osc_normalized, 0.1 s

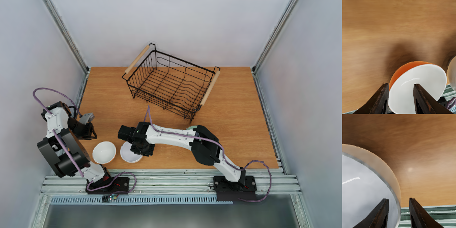R 140 139 65, 1 11 -99, -20 -97 -11, 23. L 206 387 108, 1 -31 -95, -1 -95 31, 28. Camera -162 6 962, 50 -1 -86, -1 -100 0

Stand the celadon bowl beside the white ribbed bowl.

[0.001, -0.033, 0.072, -0.038, -0.016, 0.024, 0.41, 0.000, 0.000, 0.000, 0.000, 0.000, 0.000, 0.40]
